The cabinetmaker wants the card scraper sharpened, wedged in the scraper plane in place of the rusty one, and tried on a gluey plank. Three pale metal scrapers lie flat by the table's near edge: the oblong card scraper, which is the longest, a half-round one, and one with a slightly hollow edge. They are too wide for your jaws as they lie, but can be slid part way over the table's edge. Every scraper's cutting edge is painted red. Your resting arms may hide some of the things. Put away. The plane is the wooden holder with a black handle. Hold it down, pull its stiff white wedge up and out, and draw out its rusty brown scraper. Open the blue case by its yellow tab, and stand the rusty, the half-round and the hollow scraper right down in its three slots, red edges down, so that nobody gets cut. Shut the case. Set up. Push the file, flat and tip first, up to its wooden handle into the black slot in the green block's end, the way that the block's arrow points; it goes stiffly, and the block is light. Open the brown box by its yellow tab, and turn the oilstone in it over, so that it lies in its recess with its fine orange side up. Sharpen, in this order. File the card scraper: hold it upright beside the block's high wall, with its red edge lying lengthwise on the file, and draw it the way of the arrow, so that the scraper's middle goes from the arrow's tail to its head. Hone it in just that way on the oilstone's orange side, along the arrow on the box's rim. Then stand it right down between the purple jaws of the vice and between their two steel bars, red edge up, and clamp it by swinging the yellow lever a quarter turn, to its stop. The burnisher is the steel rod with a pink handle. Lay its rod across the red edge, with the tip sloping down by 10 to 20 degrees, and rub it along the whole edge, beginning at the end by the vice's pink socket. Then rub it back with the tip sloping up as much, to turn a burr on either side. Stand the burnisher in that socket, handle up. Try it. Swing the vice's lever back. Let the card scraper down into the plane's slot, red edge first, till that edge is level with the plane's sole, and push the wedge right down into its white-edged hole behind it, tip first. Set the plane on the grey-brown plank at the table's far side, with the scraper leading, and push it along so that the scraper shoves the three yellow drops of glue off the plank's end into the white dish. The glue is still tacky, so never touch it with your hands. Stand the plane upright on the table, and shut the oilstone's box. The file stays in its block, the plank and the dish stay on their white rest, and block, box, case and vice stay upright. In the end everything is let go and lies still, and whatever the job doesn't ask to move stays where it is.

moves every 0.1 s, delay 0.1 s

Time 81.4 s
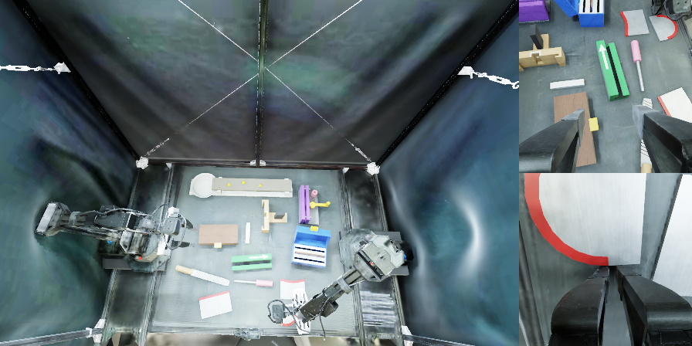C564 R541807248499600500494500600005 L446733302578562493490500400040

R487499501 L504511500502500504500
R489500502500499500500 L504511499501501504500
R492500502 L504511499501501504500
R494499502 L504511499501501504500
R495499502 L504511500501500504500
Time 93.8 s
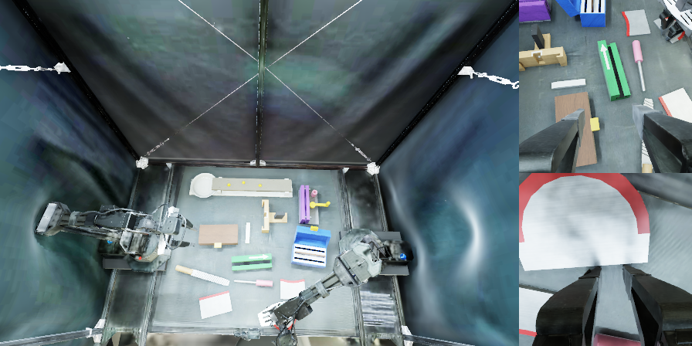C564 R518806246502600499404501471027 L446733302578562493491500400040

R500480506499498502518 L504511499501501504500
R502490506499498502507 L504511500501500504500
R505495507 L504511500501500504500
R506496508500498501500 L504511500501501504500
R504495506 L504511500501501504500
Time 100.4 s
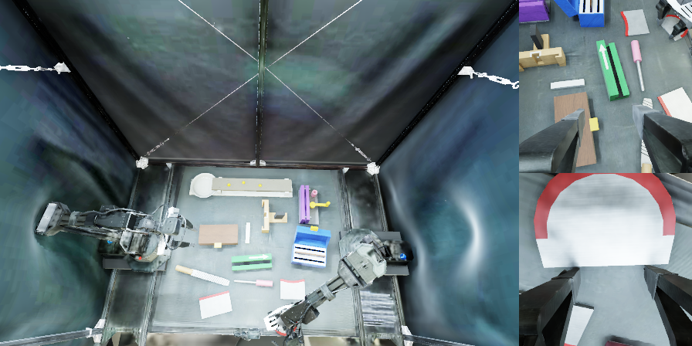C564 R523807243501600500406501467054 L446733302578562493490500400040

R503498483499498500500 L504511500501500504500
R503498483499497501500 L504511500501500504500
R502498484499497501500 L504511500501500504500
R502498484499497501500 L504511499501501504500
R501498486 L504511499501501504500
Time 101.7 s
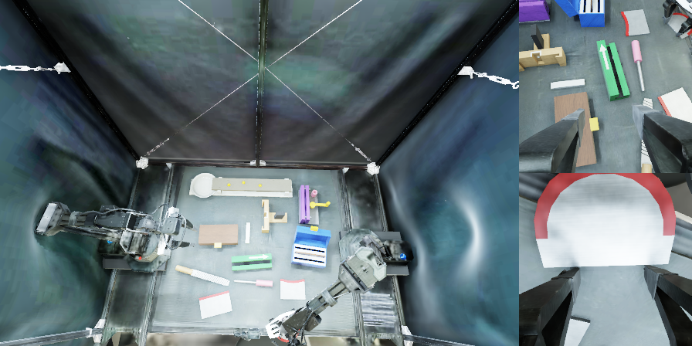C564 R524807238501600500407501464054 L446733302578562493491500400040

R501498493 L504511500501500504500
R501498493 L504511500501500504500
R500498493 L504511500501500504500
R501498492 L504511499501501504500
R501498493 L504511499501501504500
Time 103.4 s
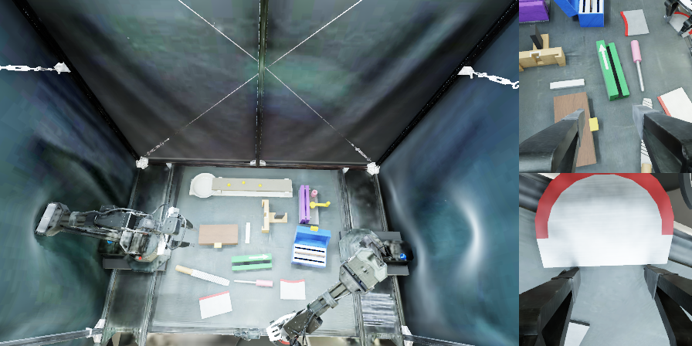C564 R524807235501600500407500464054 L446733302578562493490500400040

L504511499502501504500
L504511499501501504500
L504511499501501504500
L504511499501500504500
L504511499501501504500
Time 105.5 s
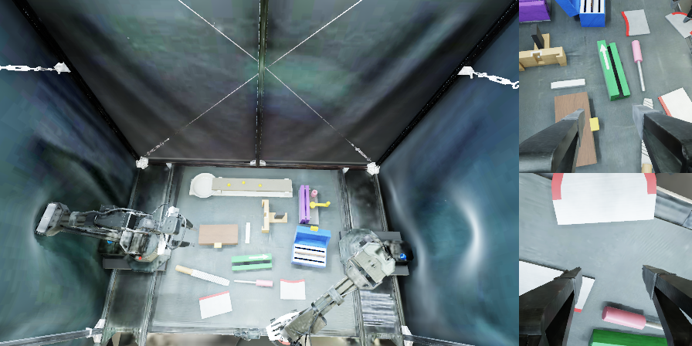C564 R524791239499600507405501469051 L446733302578562493491500400040

R501510507519508508500 L504511499501501504500
R499511507519508510500 L504511499501500504500
R497509506518508512500 L504511500501500504500
R495506504516508515500 L504511500501501504500
R494504503515507516500 L504511499501501504500
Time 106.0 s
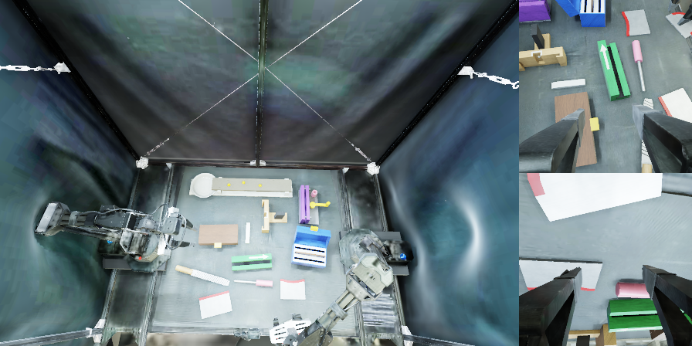C564 R524795241488593534402493484051 L446733302578562493491500400040

R493502501514506518500 L504511500501500504500
R492499499513505519500 L504511500501500504500
R492498496512504520500 L504511499501501504500
R492496494510503521500 L504511500501501504500
R492494492509502522500 L504511500501500504500
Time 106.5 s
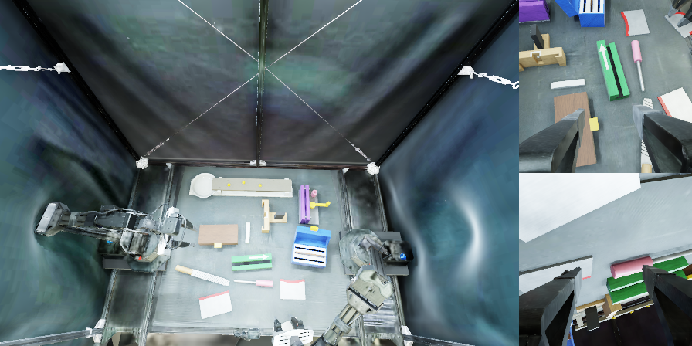C564 R522796241469579553405469491051 L446733302578562493491500400040

R492494490508501522500 L504511500501500504500
R493493488506500523500 L504511500501500504500
R493491486505499523500 L504511500501501504500
R494490484503498524500 L504511500501501504500
R495490482502498524500 L504511500501500504500
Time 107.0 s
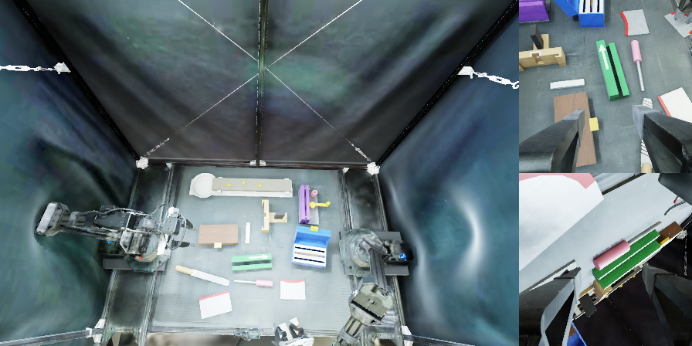C564 R520794236447559561421440490051 L446733302578562493490500400040

R496489480501497524500 L504511500501500504500
R497488479500496524500 L504511500501500504500
R498487477498495524500 L504511499501501504500
R500487476498494524500 L504511499501500504500
R502487474497493523500 L504511500502500504500
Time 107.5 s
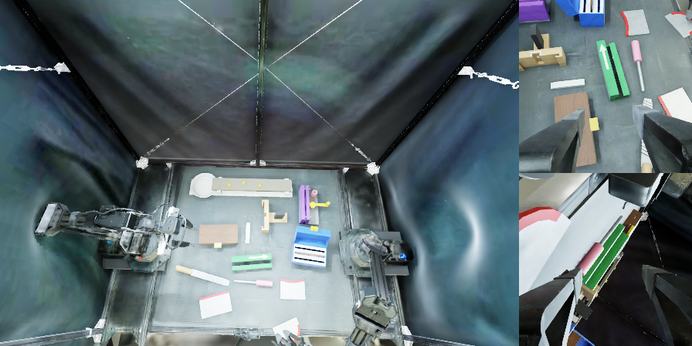C564 R519791227428538558447416489051 L446733302578562493491500400040

R503488474496492523500 L504511499502501504500
R505487473494491522500 L504511499501501504500
R506487472493490522500 L504511499501501504500
R508489472493490521500 L504511499501501504500
R508490473493490518500 L504511499501501504500
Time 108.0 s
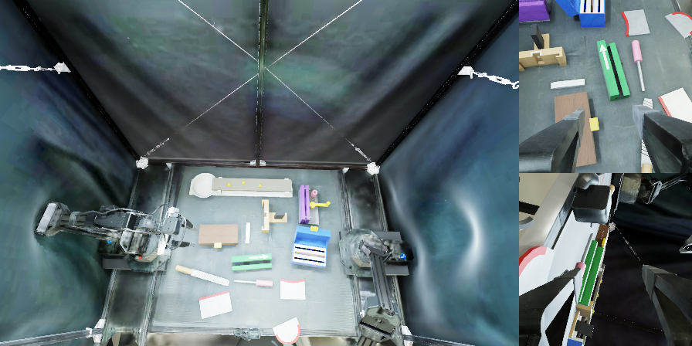C564 R522788216413517547477403492051 L446733302578562493491500400040

R506491480495492514500 L504511499501501504500
R504498486496495510500 L504511500502501504500
R502503492497497507500 L504511500502500504500
R501505493498497506500 L504511501502500504500
R501504494499497505500 L504511499501501504500
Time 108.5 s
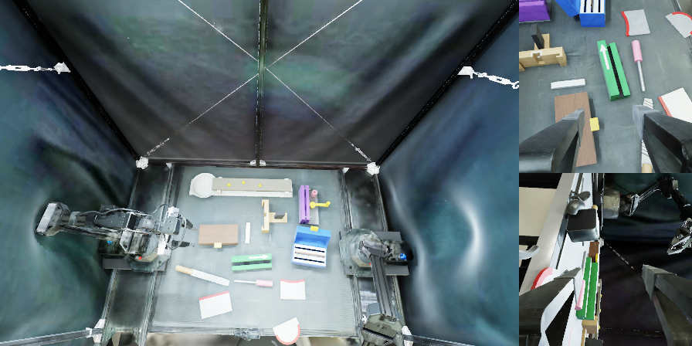C564 R525789209408506539493400498051 L446733302578562493491500400040

R500502494498498505500 L504511499501501504500
R501502495498498504500 L504511499501501504500
R501502495498498504500 L504511500501500504500
R501501495499498504500 L504511500501501504500
R501499496499498504500 L504511500502501504500
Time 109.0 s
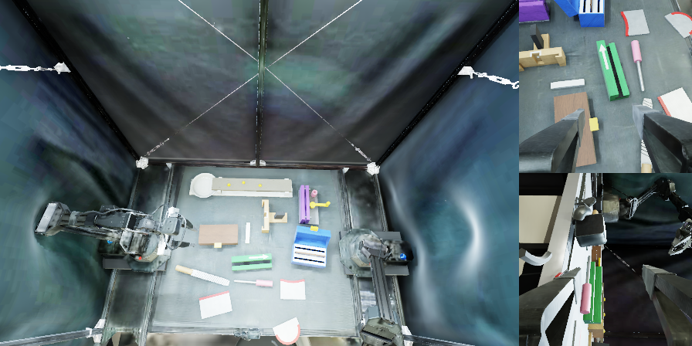C564 R525792207407503537496400499051 L446733302578562493491500400040

R500497498499499503500 L504511500502500504500
R499495498 L504511500501500504500
R499495498 L504511499501501504500
R499495499 L504511499501501504500
R499495499 L504511500501501504500
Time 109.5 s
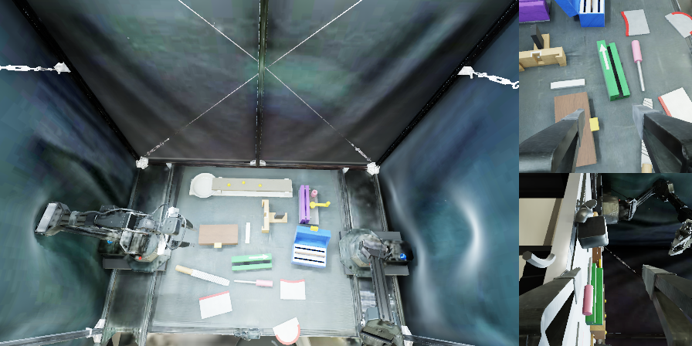C564 R525793207407502536498400500051 L446733302578562493491500400040

R499495499 L504511500501500504500
R499495499 L504511500501500504500
R499495499 L504511500501500504500
R499495499 L504511499501501504500
R499495499 L504511499501501504500
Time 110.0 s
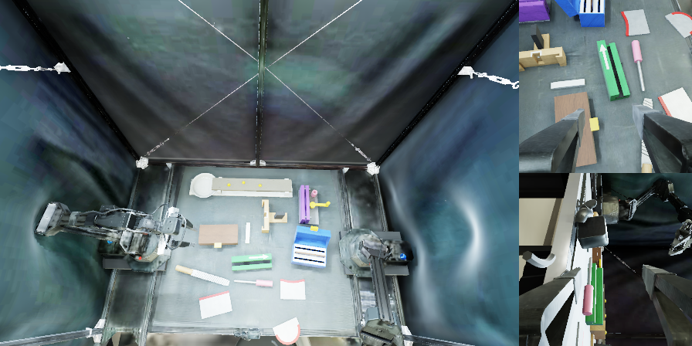C564 R525793207407502536498400500051 L446733302578562493491500400040

R499495499 L504511500501501504500
R499495499 L504511500502500504500
R499495499 L504511501501500504500
R499495499 L504511500501500504500
R499496499 L504511499501501504500
R500497500 L504511499501501504500
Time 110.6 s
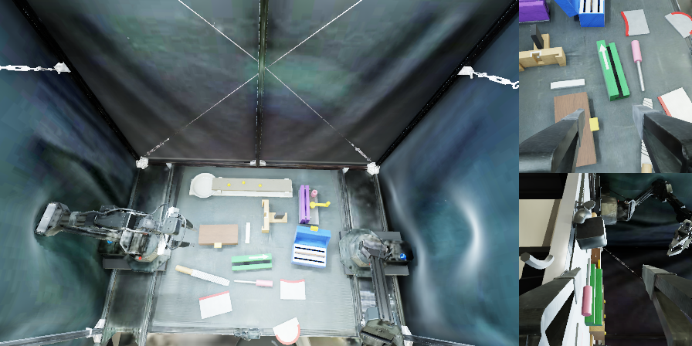C564 R525792206407501536499400500051 L446733302578562493491500400040

R500497500 L504511499501501504500
R500498500 L504511500502500504500
R500498500 L504511500502500504500
R500498500 L504511500501500504500
R500498500 L504511499501501504500
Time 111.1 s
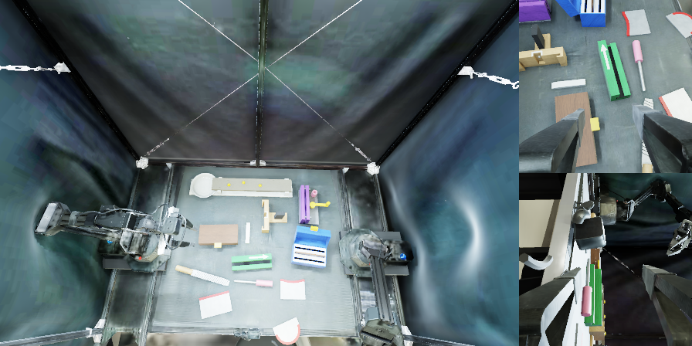C564 R525792206407501535499400500051 L446733302578562493491501400040

R500498500 L504511499501501504500
R500513500 L504511499501501504500
R499527500 L504511499501501504500
R499538502 L504511500501501504500
R499539503 L504511500501500504500
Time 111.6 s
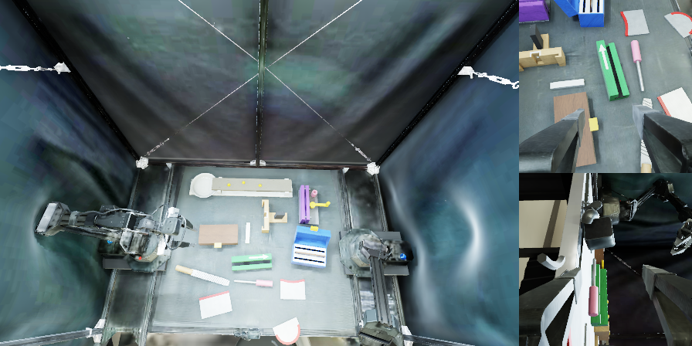C564 R525798206406500535500400500051 L446733301578562493490500400040

R499527502 L504511501501500504500
R499515510 L504511500502500504500
R498505516 L504511500502500504500
R498503522 L504511500501501504500
R498499520 L504511499501501504500
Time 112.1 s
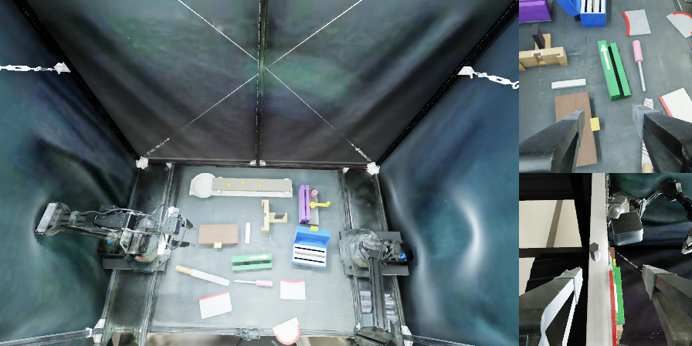C564 R526808209406500535500400500051 L446733302578562493491501400040

R497495518 L504511499501500504500
R497494512 L504511500501500504500
R497495510 L504511499501501504500
R497494510 L504511499501501504500
R497495511 L504511500501501504500
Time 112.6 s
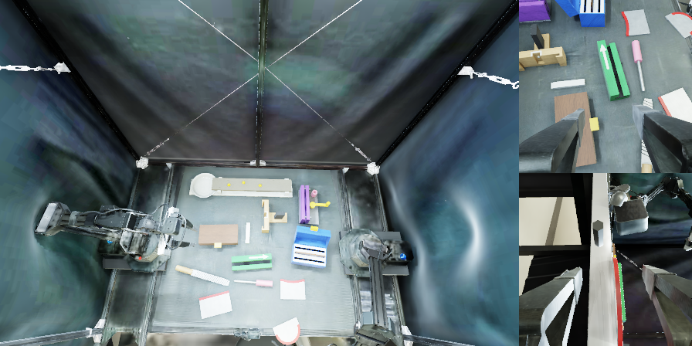C564 R526808215406500534500400500051 L446733302578562493491500400040

R497494511 L504511500501501504500
R497495512 L504511501502500504500
R497495511 L504511500502500504500
R498495507 L504511499501500504500
R497495505 L504511499501501504500
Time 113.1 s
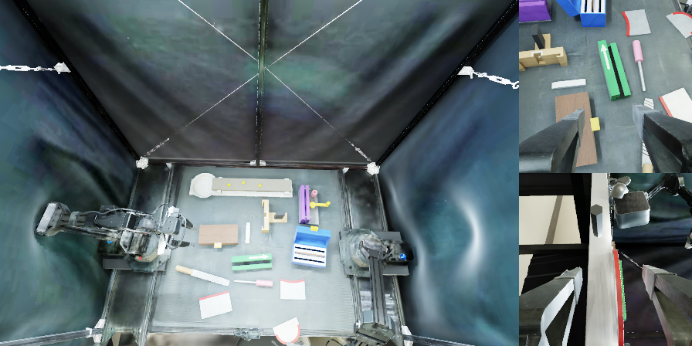C564 R526808218406500534500400500051 L446733302578562493491501400040

R497496504 L504511499501501504500
R498495503 L504511499501501504500
R498495503 L504511500501500504500
R498495503 L504511500501501504500
R498495503 L504511500501501504500
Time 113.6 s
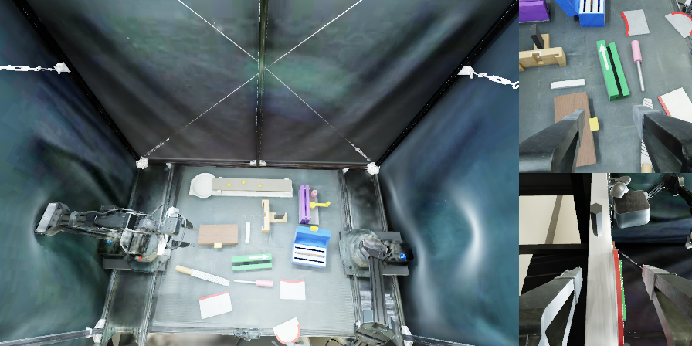C564 R526808218406500534500400500051 L446733302578562493491500400040

R498495503 L504511500501500504500
R498497503 L504511500501500504500
R498498503 L504511500502500504500
R499500502 L504511499501501504500
L504511499501501504500
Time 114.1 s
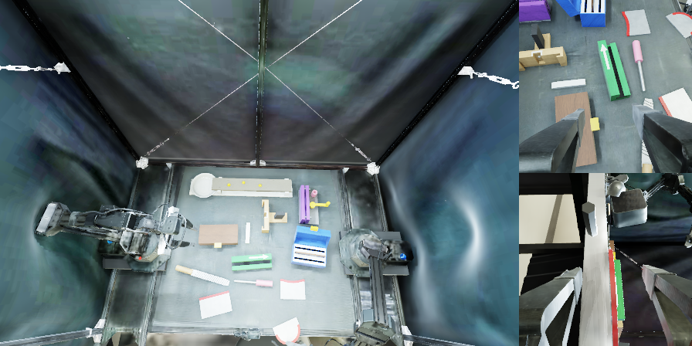C564 R526807219406500535500400500051 L446733302578562493491500400040

L504511499501501504500
L504511500501500504500
R500500500500501500460 L504511500501500504500
R500500500500501500460 L504511500502500504500
R500499500500501500462 L504511499501501504500
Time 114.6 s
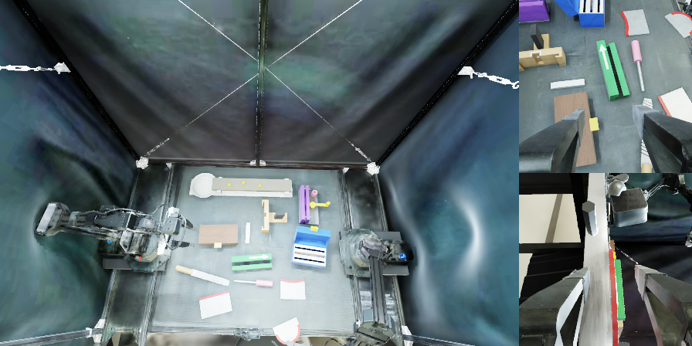C564 R526807219406500535500400500029 L446733302578562493491500400040

R499500500500500500481 L504511499501501504500
L504511499501501504500
L504511500501500504500
L504511500501500504500
L504511500501500504500
L504511500501501504500
L504511500501501504500
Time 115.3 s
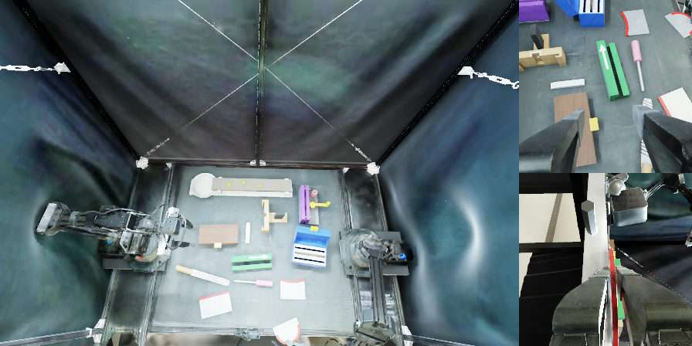C564 R526807219406500535500400500004 L446733302578562493491500400040

L504511500501500504500
L504511500501500504500
L504511499501500504500
L504511499501501504500
L504511499501501504500
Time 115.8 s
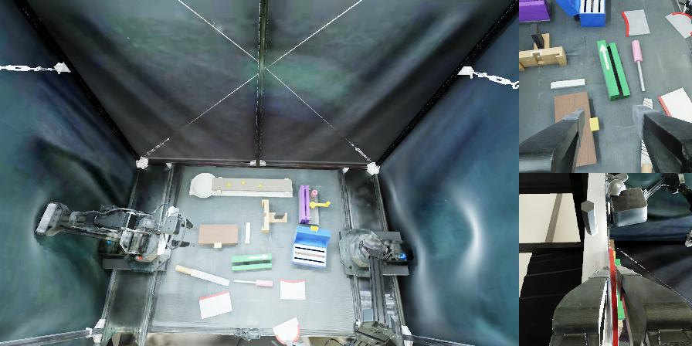C564 R526807219406500535500400500004 L446733302578562493491500400040

L504511499502501504500
L504511500502501504500
L504511499501501504500
L504511499501500504500
L504511500501500504500
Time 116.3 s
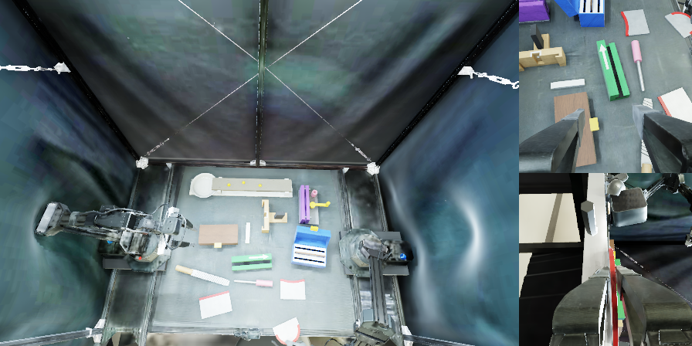C564 R526807219406500535500400500004 L446733302578562493491500400040

L504511499501501504500
L504511499501501504500
L504511499501501504500
L504511500502500504500
L504511500502500504500
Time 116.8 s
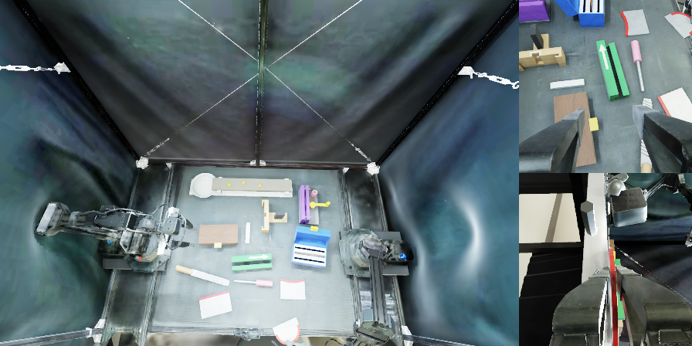C564 R526807219407500535500400500004 L446733302578562493491500400040

L504511499501501504500
L504511499501501504500
L504511499501501504500
L504511500501500504500
L504511500501500504500
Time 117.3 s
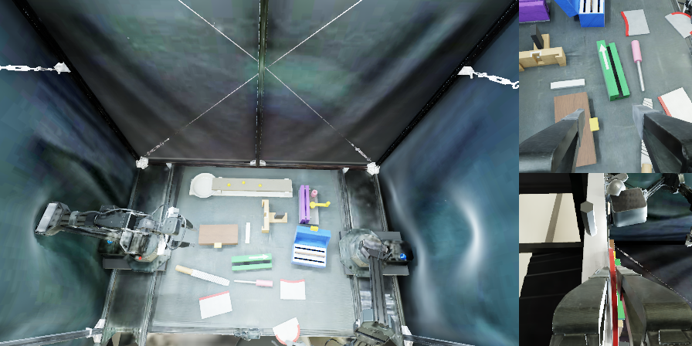C564 R526807219407500535500400500004 L446733302578562493491500400040

R501485500 L510516497498501510490
R501470501 L516521493495502515490
R501466501 L518520494494502516494
R501467511 L518518494493502515500
R502469521 L519517493492502515500
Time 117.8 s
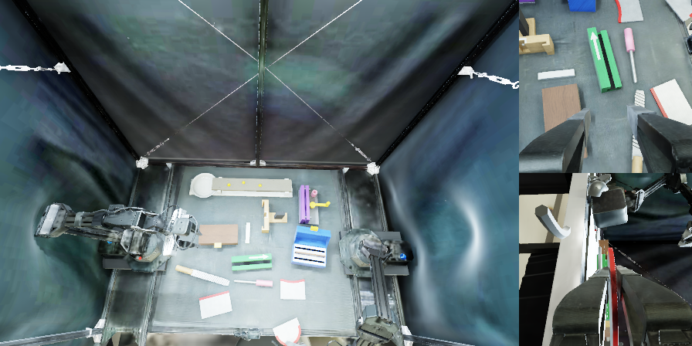C564 R526799219407501536500400502004 L449737300570571488489494401031

R501468526 L519517493491502515500
R499469529502501501497 L520517493490503514500
R497470530 L521516494490503513500
R496471532503501501497 L521515494489503513500
R490471530504503501497 L522515495488503512500
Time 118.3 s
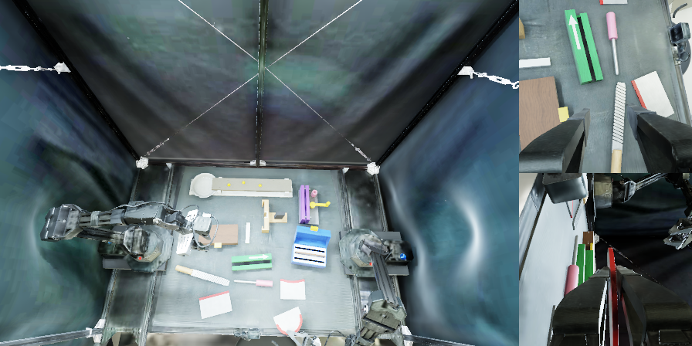C564 R525786230407500537500400500004 L456741297556579475488478403031

R485472528506506501497 L523515495487504511500
R481472527507507500497 L524514496487504510500
R481471527508508501497 L524512497486503509500
R481471528508509501497 L525512498486503508500
R482471528508509501497 L525511499485504508500
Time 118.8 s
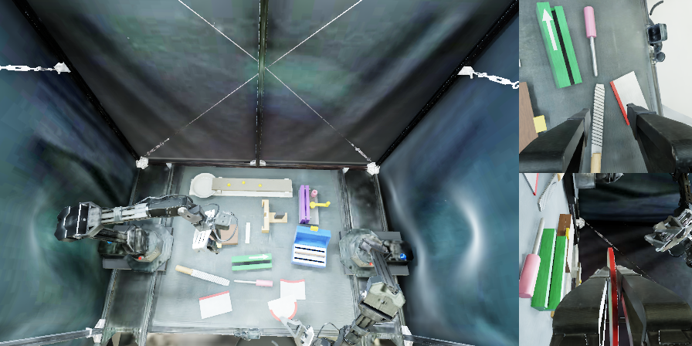C564 R518774242411497546499400493004 L465744295544579458488459410031

R488481518505506501497 L517509499490503506500
R490481518505506501497 L518509501489502504500
R489478522506507500497 L521509502487503503500
R487473528506509500497 L525510504485503504500
R484475534507511500497 L526509507484502503500
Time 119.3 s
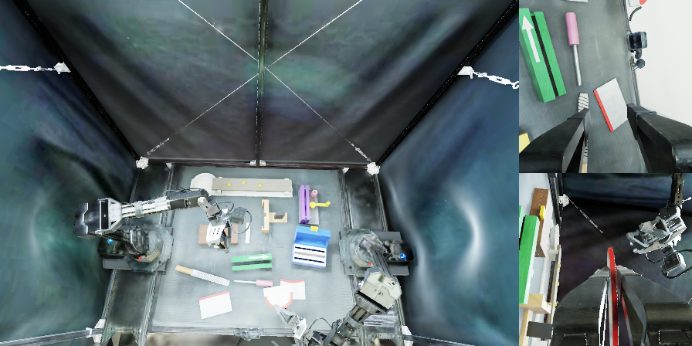C564 R512765252417494556497401485004 L473745295538573443487443419031

R484479536507511500497 L526508508484502502500
R485481535508511500497 L526508509483502501500
R485485536508512500497 L526508511483502500500
R485489537508512500497 L526507514483501498500
R486492536508512500497 L525507515483500498500
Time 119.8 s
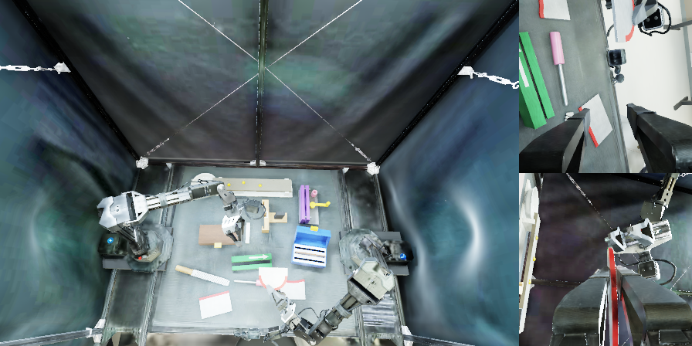C564 R505757269428489569492403476004 L484747299536559427486427434031

R487498537509512498497 L524507518484500497500
R488503537509512498497 L523507519484500496500
R490508534508511497497 L521507519485500495500
R493507523506508498497 L514505513489500496500
R495506517506506498497 L511505512491499496500
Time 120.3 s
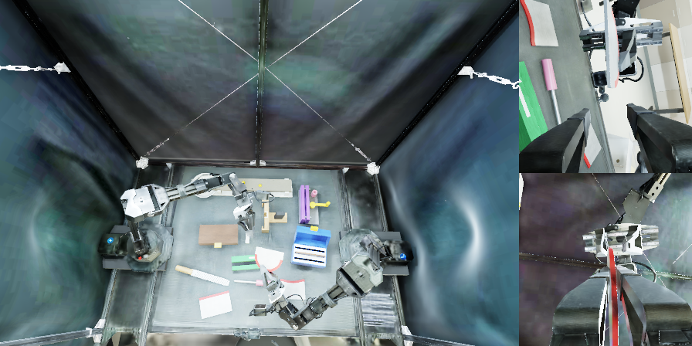C564 R501756286442484580485406470004 L494749307539540417482415450031

R497506515506505498497 L510504510492500496500
R497506515505505497497 L509505511492499497500
R497506514505505497497 L508504510493500497500
R497505511504504498497 L507504508494500497500
R498505508504503498497 L505503507495500497500
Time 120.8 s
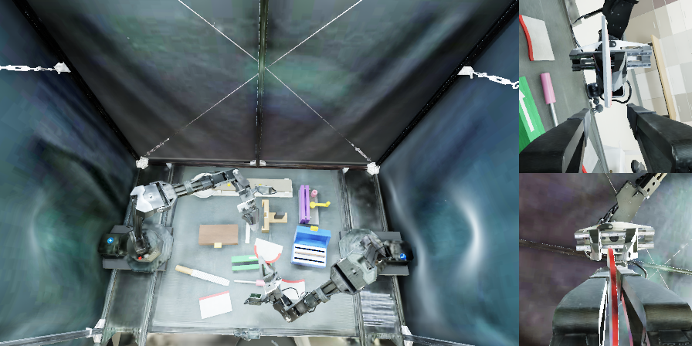C564 R499757293448481583480408467004 L498749312542531415479412458031

R498505507504503498497 L504503505496500498500
R498505507504503498497 L504503505496500498500
R498505507504502498497 L505503505496500498500
R498505506503502498497 L504503505496500498500
R499505503503501498497 L503502503497500498500
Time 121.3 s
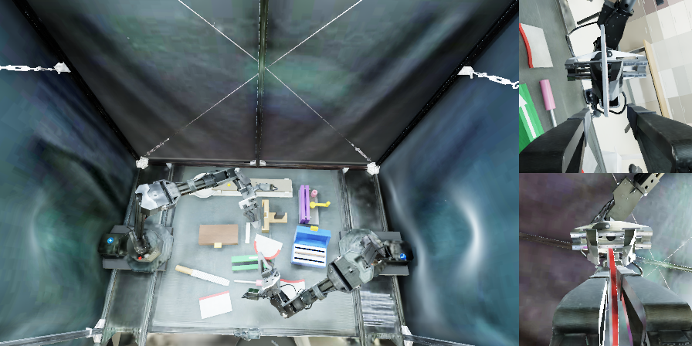C564 R499758297452480585478409466004 L499750315544526414478410462031

R499505500503501499497 L502502501
R499504499 L500503500
R499504499 L500502500
R499503498 L500502500
R499504498 L500502500
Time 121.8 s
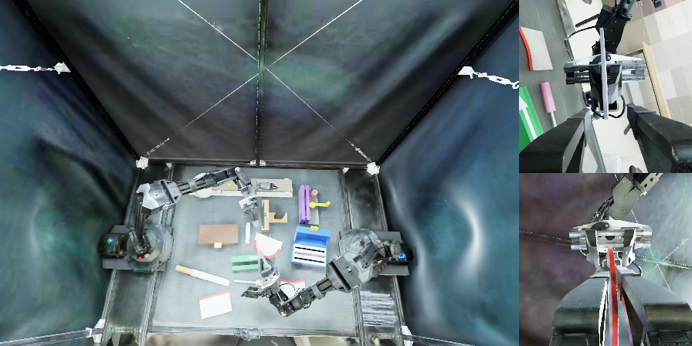C564 R499758298453479586478409466004 L500750315544525414477410462031

R499503498 L500502500
R499503498 L500502500
R499504498 L500503500
R499504498 L500502500
R499503499
R500502499
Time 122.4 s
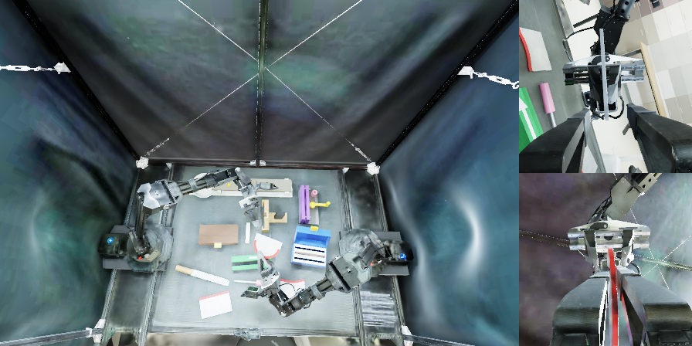C564 R499758297453479585477409465004 L500750315544523413476410464031

R500502499
R499502499
R500502499
R500502499
R499502499
R500502499
R500502499
R500502499
R500502499 L501503494499500501500
R500503499 L502506490498500501500
R500502499 L502508484
L502508481
L501506482
L500503488
L500502490
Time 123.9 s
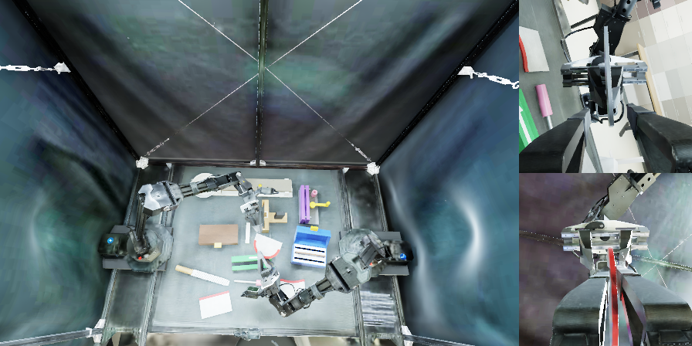C564 R499758297453478585477409464004 L501753311544522413477409465031

L500501489
L500501487
L500500487
L500499487
L499498490
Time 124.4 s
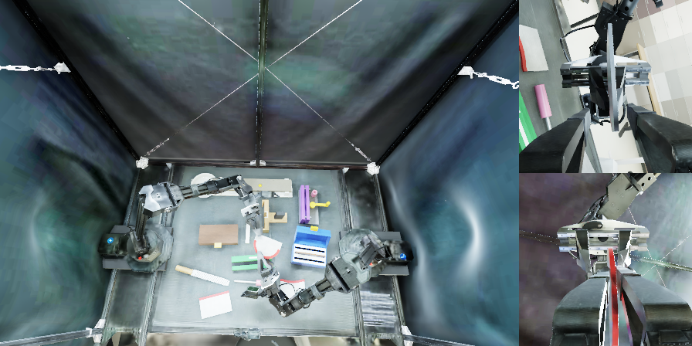C564 R499758297453478585477410464004 L501755308544522413478409466031

L499497493
L498496495
L499495495
L499495495
L499495495
L499495495
L499495495
L499495495
L499495495
L499495495
L498495496
L499496497
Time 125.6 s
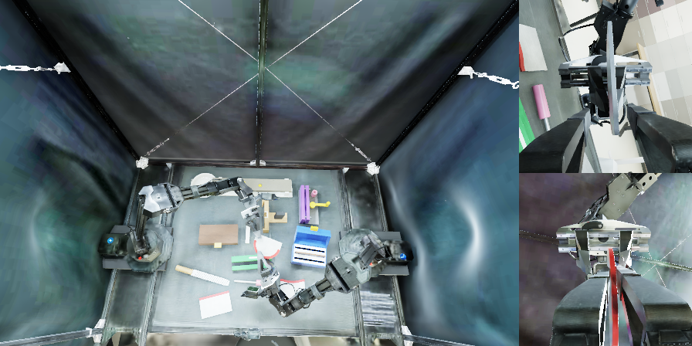C564 R499758297453478585477410464004 L501755306544522413477409466031

L499498499
hold
hold
L500499500500499500469
L499498500500500500469
L500499500500500500483
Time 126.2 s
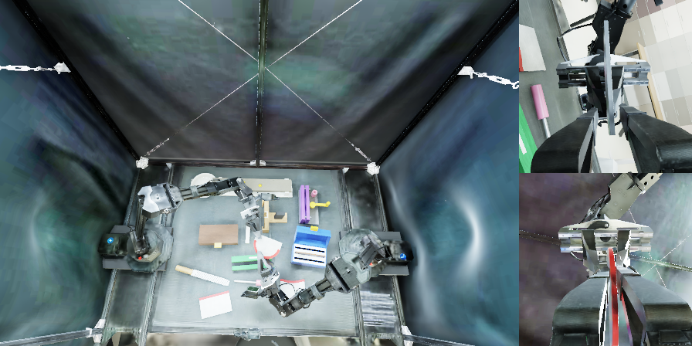C564 R499759297453478585477410464004 L501754306544522413477409465011

hold
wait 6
R500500500500500499527
R500500500500500499527
R500500500500500500520
hold
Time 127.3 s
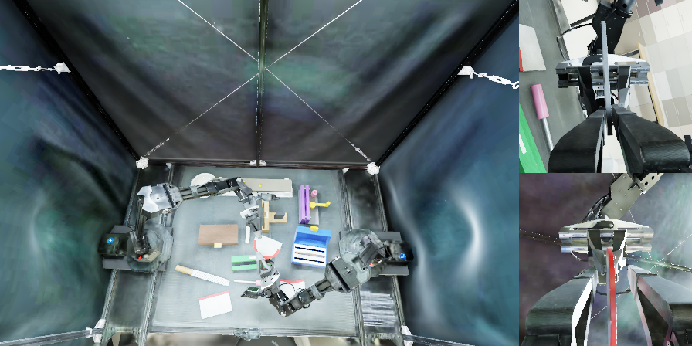C564 R499759297452478585476410464027 L501754306544522413477409465003

hold
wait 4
R502505486 L499498504
R503511473 L499496508
R504514460 L499496512
R503510468 L499497512
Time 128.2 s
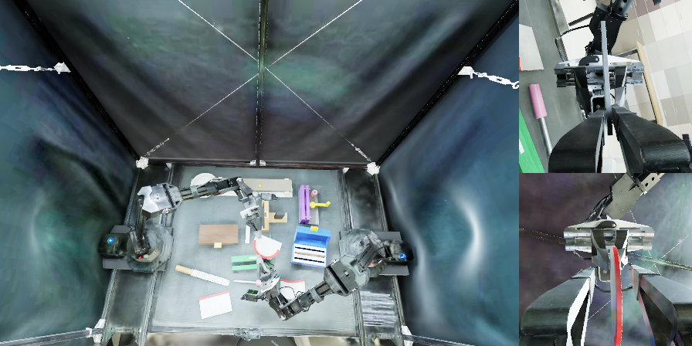C564 R499761293453478586476410464029 L501753306543522412477409466003

R500485476497501500500 L505485508507499502498
R496462482495503500500 L511472504513500504498
R495450487494504502500 L515470500517500502498
R497447491493502503500 L516476495517500500498
R498450493493501502500 L516484494516499501498
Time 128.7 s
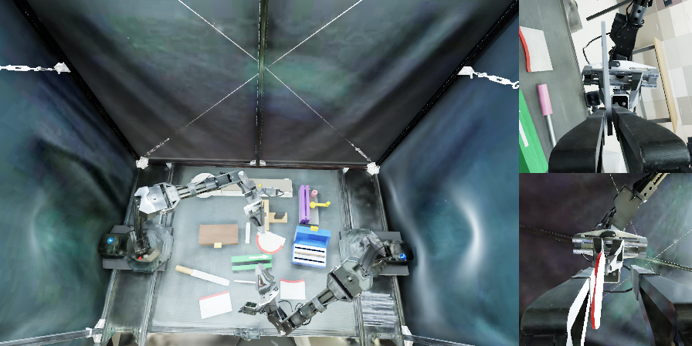C564 R498753284455482588473409468029 L504745308543535417481413454003

R500463496495501502500 L511489497511499500498
R501463497495500502500 L512495497512499500498
R502458497494500502500 L514500498514499500498
R502451498493500502500 L517502496516499500498
R502462498494500502500 L513503496511500500498
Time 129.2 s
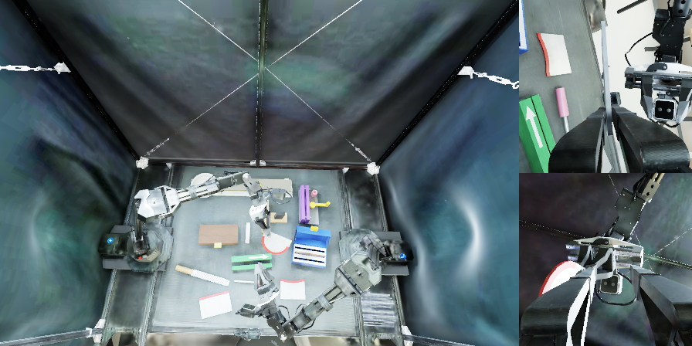C564 R498738283458488590473407474029 L509742306542551425483423438003

R503462499495500502500 L514507497511499500498
R505459500495500501500 L516512498513499501498
R506452501493499502500 L520515499515499502498
R505463500495499502500 L515513497511500502498
R507463502495498502500 L516512497511499500498
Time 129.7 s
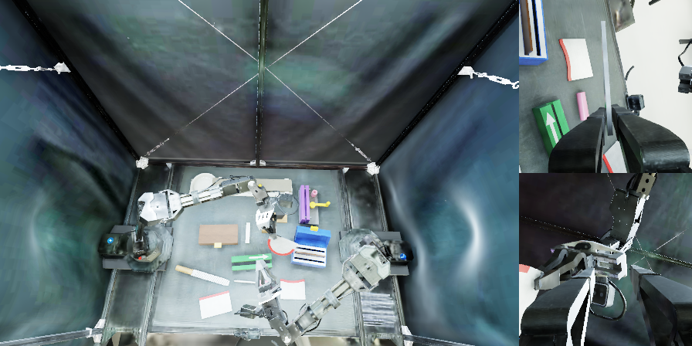C564 R499723284459494591472406481029 L515743303542564435483436425003

R508460503495498501500 L519510500512498499498
R510452504493498502500 L523510500515497498498
R508463503495499502500 L517509498511498499498
R509465504495498502500 L519506498511498497498
R511462506494498502500 L522504499512497496498
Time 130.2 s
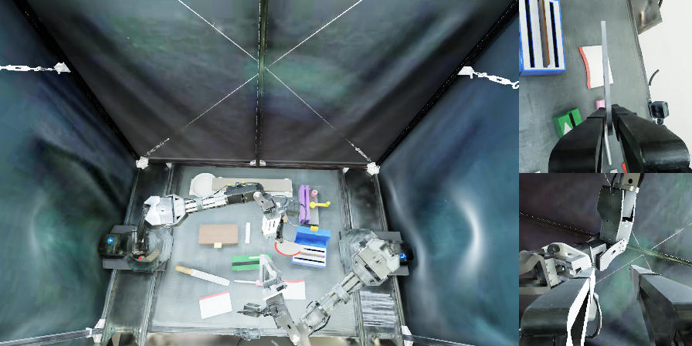C564 R502709286459499591471405486029 L521745301544573448483450415003

R514454508493497502500 L525502499514496495498
R511466506495498502500 L519504498510497496498
R514469509491497502500 L522502497511497494498
R518470513486496502500 L527502498514496492498
R518471513486496503500 L526501497513496492498
